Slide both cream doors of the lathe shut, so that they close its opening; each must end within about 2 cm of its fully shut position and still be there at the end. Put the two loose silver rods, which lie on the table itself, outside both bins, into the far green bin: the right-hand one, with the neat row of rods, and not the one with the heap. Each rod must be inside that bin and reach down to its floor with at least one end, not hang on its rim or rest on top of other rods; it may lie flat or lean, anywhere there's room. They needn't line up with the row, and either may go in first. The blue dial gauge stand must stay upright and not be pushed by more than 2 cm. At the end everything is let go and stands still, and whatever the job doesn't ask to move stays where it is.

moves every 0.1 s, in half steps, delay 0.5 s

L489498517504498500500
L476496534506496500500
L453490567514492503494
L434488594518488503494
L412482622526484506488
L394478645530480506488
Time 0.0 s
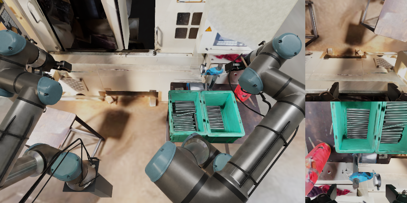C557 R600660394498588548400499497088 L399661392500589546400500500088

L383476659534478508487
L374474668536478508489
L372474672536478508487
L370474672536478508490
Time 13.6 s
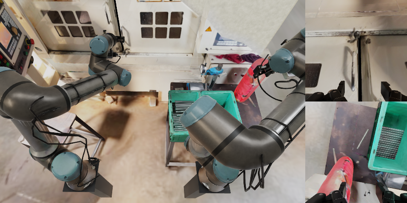C557 R642677401498598522402503481054 L447677474504553584400500505071

R570692531488492499500 L493482483
R540704527496494502500 L497490492
R514712525502496504500 L500494496
R501716522506498506500 L500496498
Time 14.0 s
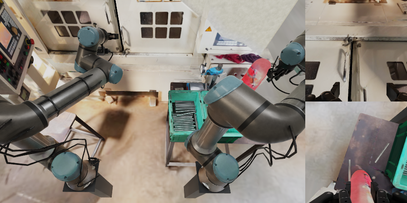C557 R664689405502600504404503473037 L440666462500561579400500500086

R493708522508498507500 L502498498
R491700521510500507500
R491672517509500509500
R493646514511500509500
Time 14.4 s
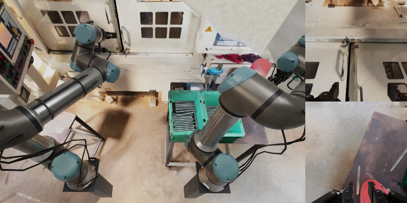C557 R675715409503600498405502468030 L439663459499562578400499499088

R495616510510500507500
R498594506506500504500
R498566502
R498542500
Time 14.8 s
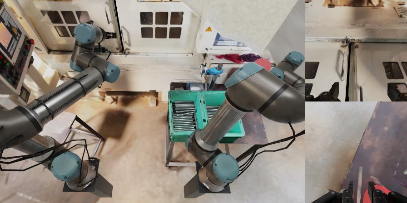C557 R674736412500600501405501468030 L439663459499562578400499499088

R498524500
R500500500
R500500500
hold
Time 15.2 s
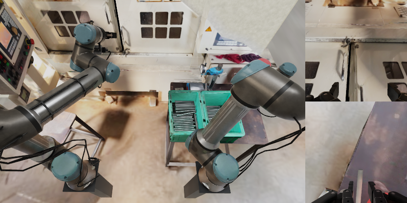C557 R673752413498600505405499468030 L439663459499562578400500499088

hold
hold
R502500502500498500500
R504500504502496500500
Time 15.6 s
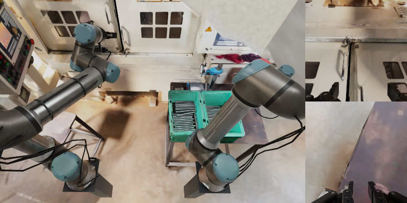C557 R673754414497600505405499468030 L439663459499562578400500500088

R504500504502494502500
R506502504502494502500
R506502504502492504500
R506502504502492504500
R500500500500500500500
R500500500
R498498498
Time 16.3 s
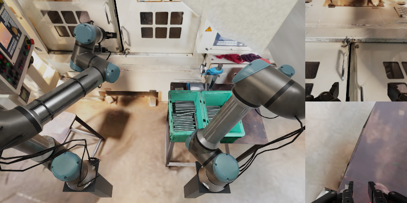C557 R673754414497600506406499467030 L439663459499562578400500500088

R498498496
R498498494
R498496494
R501496492
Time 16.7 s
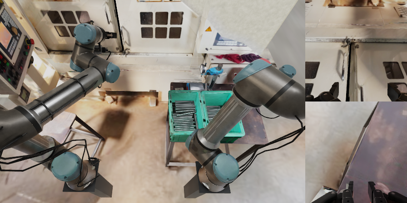C557 R674754414496600506407498465030 L439663459499562578400500500088

R500498494
R500498494
R500498496
hold
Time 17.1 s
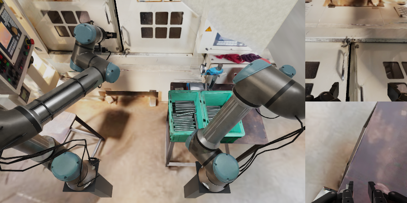C557 R674754414496600506406498466030 L439663459499562578400500500088

hold
hold
R502498500500496500500
R504500502
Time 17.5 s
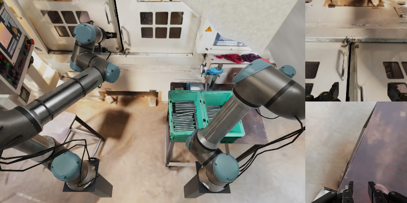C557 R674754413496600506406499466030 L439663459499562578400500500088

R506500502498494500500
R506500504498494500500
R506502504496492500500
R500500500500500500500
hold
R502500498
R500498496
R500498494
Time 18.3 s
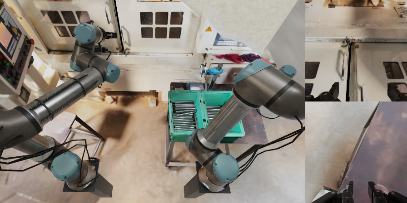C557 R674754414496600506407499464030 L439663459499562578400500500088

R501498492
R499496492
R499496492
R499496492
R499496492
R499496492
R499496490
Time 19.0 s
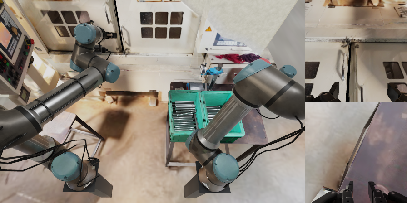C557 R674754413496600506407498464030 L439663459499562578400500500088

R499496490
R497496490
R498496494
R498498496
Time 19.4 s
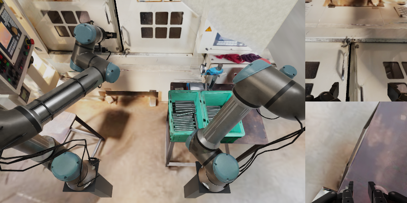C557 R674754412496600506407498464030 L439663459499562578400500500088

hold
hold
hold
R500496498498500498500
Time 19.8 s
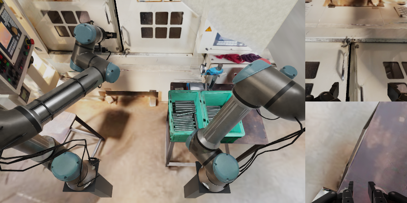C557 R674753411496600506407498464030 L439663459499562578400500500088

R502494498494500496500
R502494498492500493500
R502494502492498495500
R504496504494496496500
R504498506496496498500
R504502506496494500500
R504504506498494500500
